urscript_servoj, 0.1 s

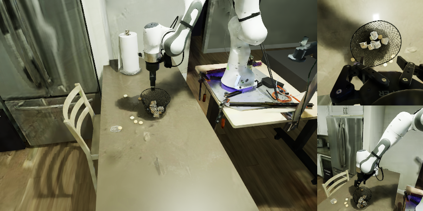R joints 6 17 -1 -132 1 149 14, 526 48 191, 0 0 -100, 15 99 0, 88. Camera 658 1011 823, -13 -77 -62, -99 17 0
servoj([0.1036, 0.2928, -0.0122, -2.2994, 0.0096, 2.5943, 0.2497])
rq_move(0)

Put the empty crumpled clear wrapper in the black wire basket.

servoj([0.1000, 0.2868, -0.0099, -2.3048, 0.0130, 2.5914, 0.2371])
